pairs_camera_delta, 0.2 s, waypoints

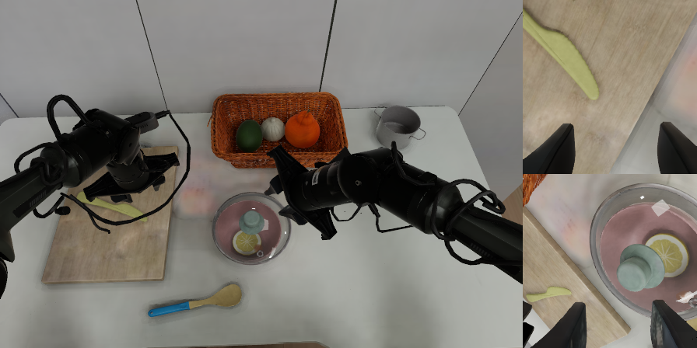R 32 43 644, -45 19 87, 54 83 9, 35. L -231 30 725, -9 38 92, 89 -39 25, 45. Camera 750, 0 -55 -84

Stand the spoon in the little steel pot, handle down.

R: position x=-58 y=+61 z=+7 rotation rx=-17.6 ry=+1.3 rz=+8.3 grip=-1 | L: position x=-76 y=-6 z=+24 rotation rx=-0.4 ry=-13.4 rz=-21.3 grip=-1
